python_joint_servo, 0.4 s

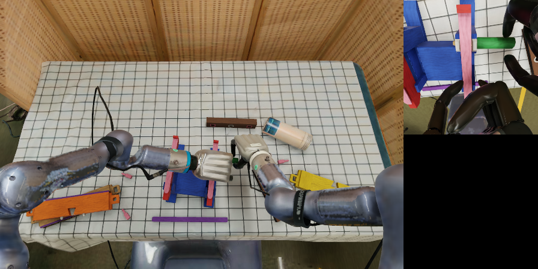R joints 78 -68 1 -108 6 47 -35, 411 -128 122, -24 58 -78, 97 7 -24, 27, tips -22 99 108, -40 123 135, -40 85 90, -52 87 72, -66 87 59. L joints -88 -87 2 -62 127 47 -20, 363 -63 142, -19 2 -98, -13 -99 0, 26, tips 15 96 109, 39 119 136, 33 85 81, 45 87 64, 61 89 53. Camera 204 -32 850, 37 1 -93, 1 -100 -1
right.servo_j([1.361, -1.187, 0.016, -1.891, 0.113, 0.828, -0.617])
right.gripper.move(0.027)
right.move_thumb(-0.022, 0.099, 0.108)
right.move_index(-0.040, 0.123, 0.135)
right.move_middle(-0.040, 0.085, 0.090)
right.move_ring(-0.052, 0.087, 0.072)
right.move_little(-0.066, 0.087, 0.059)
left.servo_j([-1.537, -1.513, 0.035, -1.088, 2.221, 0.826, -0.352])
left.gripper.move(0.026)
left.move_thumb(0.015, 0.096, 0.109)
left.move_index(0.039, 0.119, 0.136)
left.move_middle(0.033, 0.085, 0.081)
left.move_ring(0.045, 0.087, 0.064)
left.move_little(0.061, 0.089, 0.053)

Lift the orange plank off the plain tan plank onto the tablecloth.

right.servo_j([1.362, -1.118, 0.012, -1.933, 0.120, 0.805, -0.622])
right.gripper.move(0.034)
right.move_thumb(-0.021, 0.100, 0.108)
left.servo_j([-1.557, -1.452, 0.036, -1.144, 2.216, 0.807, -0.361])
left.gripper.move(0.032)
